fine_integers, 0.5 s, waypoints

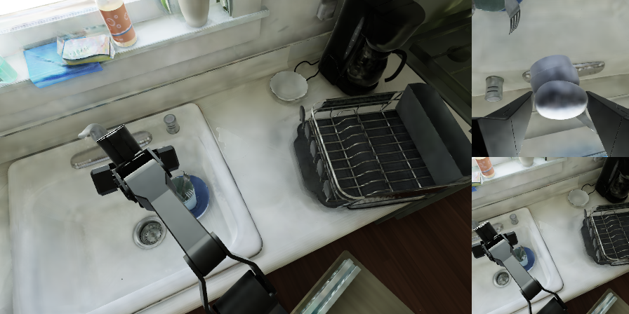R 547 -13 143, 67 -1 -74, 24 95 20, 54. Camera 150 -1 750, 34 -32 -88, -68 -73 0
54656,-1332,14321,3870,23823,1325,5409

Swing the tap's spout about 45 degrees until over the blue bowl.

55137,-4791,14602,3223,23906,1568,5528
